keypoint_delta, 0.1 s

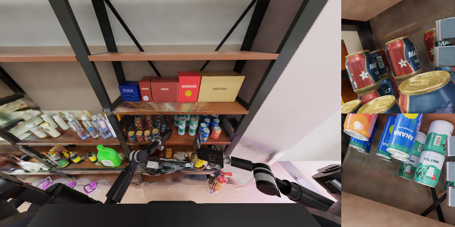R 277 599 441, 46 1 89, 83 37 -43, 73, tips -111 -56 137, -129 -137 140, -105 -157 138, -80 -176 130. L -141 625 579, -84 -1 54, 51 -37 78, 57, tips -110 58 137, -126 134 134, -93 144 136, -68 161 128. Base. Camera 720, 0 58 81, 100 1 0

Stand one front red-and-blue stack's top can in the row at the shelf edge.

R500500500504502498497498502t500500500i500500500m500500500r500500500 L496517498497502495502498502t501500500i500500500m500500500r500500500
